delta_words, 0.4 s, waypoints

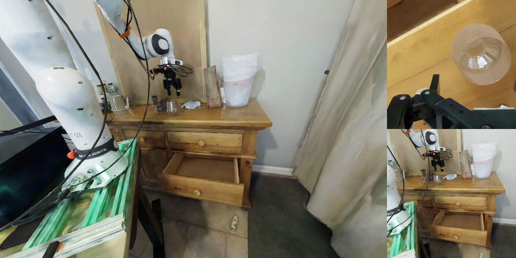R -146 162 817, 1 100 -3, -75 2 67, 87. Camera 299, -5 46 89, 99 10 0

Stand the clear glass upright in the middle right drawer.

R left 22 up 1 near 2 tipaway 1 cw 1 tipleft 1 close 1
